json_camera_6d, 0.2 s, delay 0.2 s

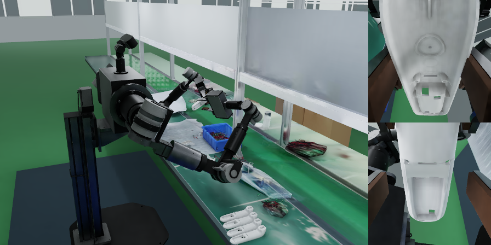R 94 -97 1794, -67 -6 74, 41 79 45, 52. L 116 -124 1824, 7 46 -89, -41 -80 -44, 34. Camera 842, 0 -94 -34
{"right": {"position": [0.094, -0.097, 1.794], "rotation": [0.611, -0.606, 0.509, 0.414, 0.793, 0.446], "gripper": 0.052}, "left": {"position": [0.116, -0.124, 1.824], "rotation": [0.910, -0.393, -0.131, -0.409, -0.798, -0.443], "gripper": 0.034}}

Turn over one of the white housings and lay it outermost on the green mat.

{"right": {"position": [0.083, -0.098, 1.805], "rotation": [0.613, -0.599, 0.515, 0.408, 0.798, 0.443], "gripper": 0.027}, "left": {"position": [0.116, -0.124, 1.824], "rotation": [0.910, -0.393, -0.131, -0.408, -0.798, -0.443], "gripper": 0.024}}
